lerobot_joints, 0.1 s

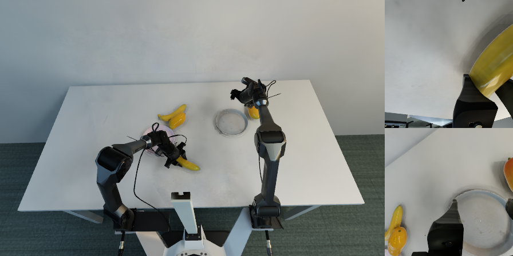R joints 0 126 -115 12 56 21, 551 -267 133, 46 14 -88, -35 -88 -33, 74. L joints -29 108 -61 -33 47 -60, 255 46 24, -12 -40 -91, 80 -59 15, 37. Camera -170 -26 995, 54 1 -84, -2 -100 -3
{"right_j1.pos": 0.1, "right_j2.pos": 125.5, "right_j3.pos": -114.7, "right_j4.pos": 12.0, "right_j5.pos": 56.3, "right_j6.pos": 20.8, "right_grip.pos": 74, "left_j1.pos": -29.3, "left_j2.pos": 108.2, "left_j3.pos": -61.0, "left_j4.pos": -32.8, "left_j5.pos": 46.6, "left_j6.pos": -59.5, "left_grip.pos": 36}

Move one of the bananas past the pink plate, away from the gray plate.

{"right_j1.pos": 3.8, "right_j2.pos": 123.9, "right_j3.pos": -114.2, "right_j4.pos": 9.5, "right_j5.pos": 56.2, "right_j6.pos": 28.3, "right_grip.pos": 74, "left_j1.pos": -29.4, "left_j2.pos": 104.9, "left_j3.pos": -60.0, "left_j4.pos": -32.8, "left_j5.pos": 46.3, "left_j6.pos": -59.4, "left_grip.pos": 0}
